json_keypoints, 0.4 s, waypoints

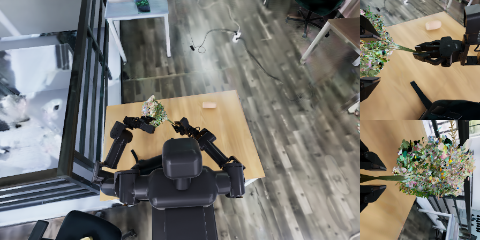R 521 25 161, 62 66 -41, 73 -68 0, 23. L 473 171 278, 32 -51 -80, -75 38 -55, 59. Camera -156 6 1469, 48 -2 -88, -6 -100 -1
{"right": {"points": [446.2, -55.2, 210.3, 505.2, 39.4, 160.8, 536.8, 9.7, 160.7]}, "left": {"points": [434.2, 232.0, 373.1, 443.2, 185.6, 255.8, 502.4, 155.5, 299.2]}}

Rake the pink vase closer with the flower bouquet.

{"right": {"points": [446.3, -54.9, 210.9, 513.7, 31.5, 161.2, 528.3, 17.8, 161.2]}, "left": {"points": [428.6, 238.5, 377.3, 437.9, 191.2, 260.3, 498.2, 162.1, 304.3]}}
